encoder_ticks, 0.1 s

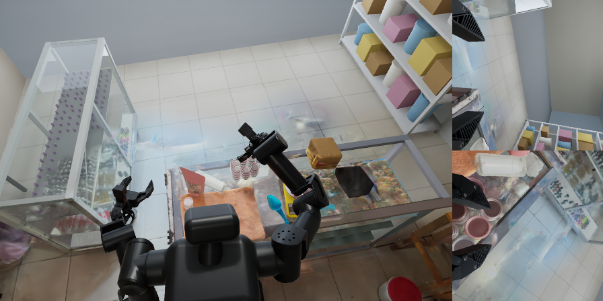R joints -56 -35 39 -100 -14 84 49, 572 -161 144, 33 37 -87, 74 -67 0, 58. L joints 13 7 27 -128 5 35 -39, 480 337 138, 93 -26 -27, -27 -96 0, 103. Camera -176 -46 1328, 55 -2 -84, -6 -100 -1
1411,1655,2496,912,1893,3002,2605,58,2200,2125,2359,594,2108,2443,1607,103

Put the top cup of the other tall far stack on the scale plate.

1415,1656,2495,914,1893,2999,2602,58,2200,2125,2359,594,2108,2443,1607,103
